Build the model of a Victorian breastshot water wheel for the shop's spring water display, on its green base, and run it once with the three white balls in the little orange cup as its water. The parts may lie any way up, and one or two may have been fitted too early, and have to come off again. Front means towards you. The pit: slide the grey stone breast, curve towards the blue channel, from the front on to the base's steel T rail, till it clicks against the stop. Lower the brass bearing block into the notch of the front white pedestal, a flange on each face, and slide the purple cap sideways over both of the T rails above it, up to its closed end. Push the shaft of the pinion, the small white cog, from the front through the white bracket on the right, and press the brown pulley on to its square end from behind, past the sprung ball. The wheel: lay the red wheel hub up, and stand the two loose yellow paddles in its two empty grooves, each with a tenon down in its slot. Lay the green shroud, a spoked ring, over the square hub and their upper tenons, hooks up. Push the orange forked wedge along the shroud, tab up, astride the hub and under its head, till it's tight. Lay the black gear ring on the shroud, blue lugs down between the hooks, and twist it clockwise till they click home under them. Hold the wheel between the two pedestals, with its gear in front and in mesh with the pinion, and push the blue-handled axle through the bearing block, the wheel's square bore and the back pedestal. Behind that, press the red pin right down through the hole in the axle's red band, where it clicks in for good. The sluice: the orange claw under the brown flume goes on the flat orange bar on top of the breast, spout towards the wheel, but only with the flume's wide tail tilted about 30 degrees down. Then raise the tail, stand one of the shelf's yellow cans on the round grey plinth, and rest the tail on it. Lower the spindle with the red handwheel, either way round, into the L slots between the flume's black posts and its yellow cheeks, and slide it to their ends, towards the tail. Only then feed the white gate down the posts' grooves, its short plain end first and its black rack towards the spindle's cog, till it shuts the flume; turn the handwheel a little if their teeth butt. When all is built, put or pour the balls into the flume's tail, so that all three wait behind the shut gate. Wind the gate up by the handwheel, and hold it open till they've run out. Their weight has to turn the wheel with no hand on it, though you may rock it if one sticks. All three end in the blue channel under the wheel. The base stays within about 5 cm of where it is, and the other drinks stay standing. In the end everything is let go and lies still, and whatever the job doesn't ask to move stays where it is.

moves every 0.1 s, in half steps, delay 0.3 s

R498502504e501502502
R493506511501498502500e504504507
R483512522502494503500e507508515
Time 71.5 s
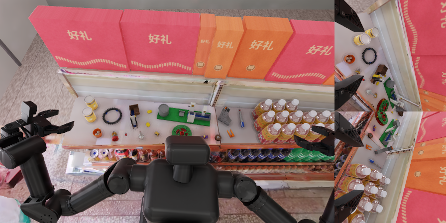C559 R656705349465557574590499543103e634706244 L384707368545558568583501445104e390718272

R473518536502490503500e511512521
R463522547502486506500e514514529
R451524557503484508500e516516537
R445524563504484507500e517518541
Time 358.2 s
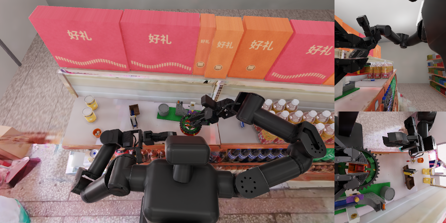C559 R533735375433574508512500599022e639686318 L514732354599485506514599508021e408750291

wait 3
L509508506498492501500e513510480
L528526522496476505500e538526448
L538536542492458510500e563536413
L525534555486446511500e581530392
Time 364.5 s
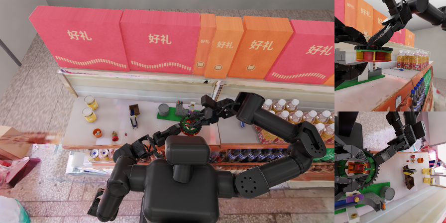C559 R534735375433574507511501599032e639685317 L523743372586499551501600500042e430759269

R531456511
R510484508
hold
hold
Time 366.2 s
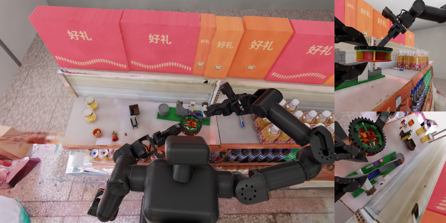C559 R560737395443576531562515577032e641679309 L523743372586499551501600500042e430759270

R628562500478552483500e501488490
R629558487478550481500e501490490
R625550478478546481500e501490490
R616542470479540482500e499490491
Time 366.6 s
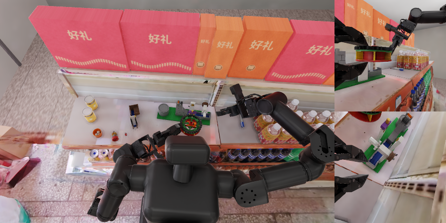C559 R583750400466586537588516544032e641677308 L523743372586499551501600500042e430759270

R605532464479536482500e500492493
R590524462481530486500e500494493
R571518467485524488500e500494493
R553514471489518490500e500496493
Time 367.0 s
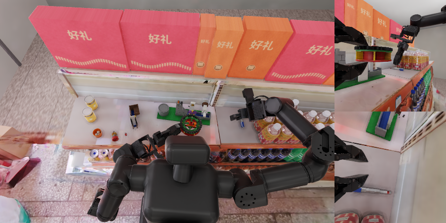C559 R608760395489595530599508511032e641675306 L523743372586499551501600500042e430759270

R530508484494510494500e500496496
R512502493e501498497
R504500500
hold
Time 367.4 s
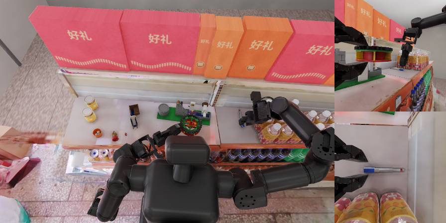C559 R620763388501598522600500495032e641674305 L523743372586499551501600500042e430759270

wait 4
R500508500
R500514500
R500516500
R498514501
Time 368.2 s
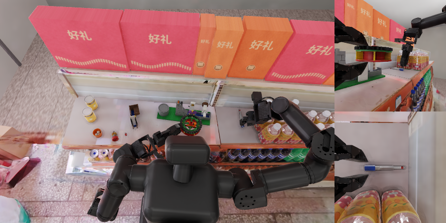C559 R621764388502598522600500494032e641674305 L523743372586499551501600500042e430759270

R498512501
R498510501
R499510503
R499510503
